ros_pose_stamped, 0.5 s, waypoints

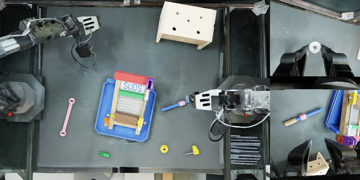R 5 -224 158, 1 38 -92, -8 92 38, 32. L 303 154 78, 36 -32 -88, 11 -92 38, 27. Camera -4 -1 859, 5 -2 -100, 1 -100 2
right_pose: {position: {x: 0.0051, y: -0.2244, z: 0.1578}, orientation: {x: -0.037, y: 0.980, z: 0.196, w: 0.012}}
right_gripper: {position: 0.0323}
left_pose: {position: {x: 0.3034, y: 0.1543, z: 0.0780}, orientation: {x: 0.964, y: 0.087, z: 0.172, w: 0.180}}
left_gripper: {position: 0.0267}

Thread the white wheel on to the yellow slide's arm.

right_pose: {position: {x: 0.0049, y: -0.2246, z: 0.1575}, orientation: {x: -0.037, y: 0.980, z: 0.195, w: 0.011}}
right_gripper: {position: 0.0314}
left_pose: {position: {x: 0.2671, y: 0.1288, z: 0.1134}, orientation: {x: 0.905, y: 0.191, z: 0.169, w: 0.341}}
left_gripper: {position: 0.0000}
